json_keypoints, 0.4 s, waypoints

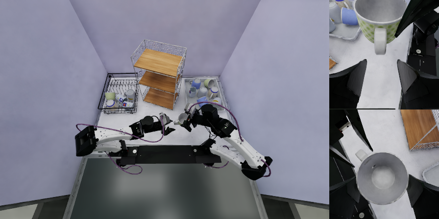R 149 -129 248, 45 74 -50, 87 -48 6, 84. L 130 -52 205, 26 -95 -18, -97 -26 -3, 59. Camera -181 -1 956, 50 0 -87, -1 -100 -1
{"right": {"points": [95.0, -218.4, 308.0, 103.4, -104.1, 245.0, 194.1, -154.4, 251.4]}, "left": {"points": [99.0, 61.6, 226.4, 91.4, -62.6, 203.8, 168.1, -42.3, 205.9]}}

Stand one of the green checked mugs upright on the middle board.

{"right": {"points": [95.1, -218.3, 308.1, 121.7, -114.0, 246.6, 176.2, -144.3, 250.4]}, "left": {"points": [104.1, 43.4, 233.1, 98.3, -81.3, 213.9, 174.3, -60.5, 218.1]}}
